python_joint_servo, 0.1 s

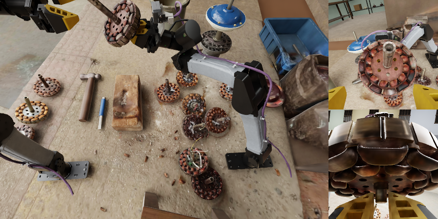R joints 41 129 108 59 -52 22, 349 73 414, -15 91 38, 98 10 15, 12. L joints -7 99 123 -53 75 38, 339 198 492, 10 -99 -12, -98 -8 -17, 69. Camera -82 -3 716, 45 -4 -89, -6 -100 2
right.servo_j([0.711, 2.248, 1.878, 1.033, -0.907, 0.390])
right.gripper.move(0.012)
left.servo_j([-0.120, 1.732, 2.153, -0.928, 1.318, 0.659])
left.gripper.move(0.069)

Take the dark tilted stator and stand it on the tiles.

right.servo_j([0.710, 2.253, 1.870, 1.046, -0.900, 0.389])
right.gripper.move(0.000)
left.servo_j([-0.120, 1.738, 2.145, -0.949, 1.329, 0.655])
left.gripper.move(0.070)
